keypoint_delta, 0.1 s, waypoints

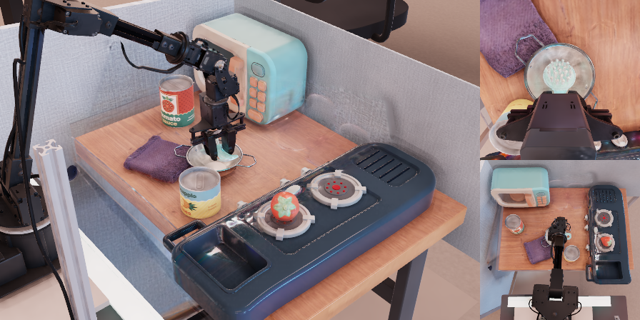R -37 594 872, 2 100 0, 87 -2 49, 21. Camera 648, 0 58 82, 100 0 0

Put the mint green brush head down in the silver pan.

R502509501504499501492500493
